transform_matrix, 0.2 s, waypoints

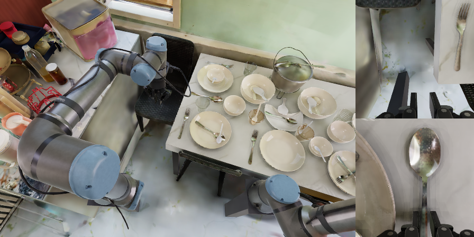R 65 -971 19, 0 0 -100, -27 -96 0, 17. L 375 149 233, -14 4 -99, -27 -96 0, 19. Camera -177 30 1049, 49 2 -87, 5 -100 0
right matrix: 0.963 -0.270 -0.004 0.065 -0.270 -0.963 -0.003 -0.971 -0.003 0.004 -1.000 0.019; gripper: 0.017
left matrix: 0.954 -0.268 -0.137 0.375 -0.266 -0.963 0.036 0.149 -0.141 0.002 -0.990 0.233; gripper: 0.019

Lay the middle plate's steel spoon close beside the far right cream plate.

right matrix: 0.963 -0.270 -0.003 0.065 -0.270 -0.963 -0.002 -0.971 -0.003 0.002 -1.000 0.019; gripper: 0.016
left matrix: 0.953 -0.268 -0.138 0.375 -0.265 -0.963 0.038 0.149 -0.144 0.000 -0.990 0.233
